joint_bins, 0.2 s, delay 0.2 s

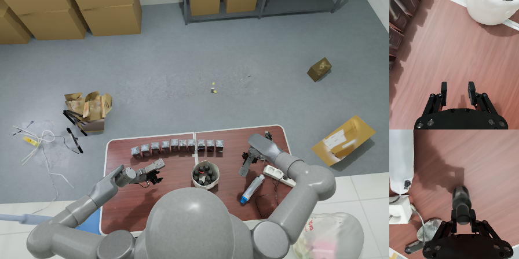R joints 76 48 -119 -71 -17 -24 46, 421 -343 89, 0 0 -100, 57 82 0, 20. L joints -51 66 86 -107 -43 32 -23, 356 179 155, 20 -46 -87, -91 -41 0, 34. Camera 51 -24 1369, 43 -1 -90, -7 -100 -2

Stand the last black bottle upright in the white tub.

137 133 143 98 142 156 158 51 128 128 128 128 128 128 128 126
